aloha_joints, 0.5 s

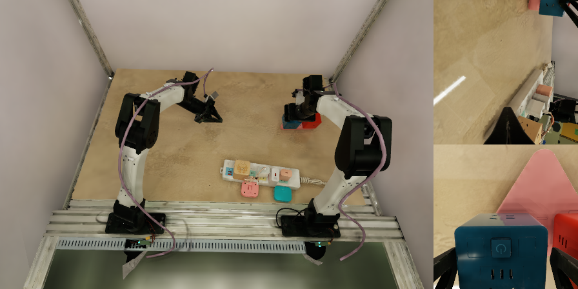R joints 1 104 73 -34 -1 -1, 431 -296 86, 43 1 -90, 3 -100 0, 73. L joints -20 128 98 -45 56 -13, 395 18 97, -14 -83 -54, -17 -51 84, 0. Camera -157 41 838, 51 -1 -86, 1 -100 2
[-0.346, 2.234, 1.710, -0.788, 0.984, -0.230, 0.00, 0.026, 1.814, 1.282, -0.592, -0.012, -0.010, 0.79]

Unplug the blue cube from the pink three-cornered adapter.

[-0.346, 2.234, 1.710, -0.788, 0.984, -0.230, 0.00, 0.025, 1.848, 1.243, -0.541, -0.017, -0.019, 0.80]
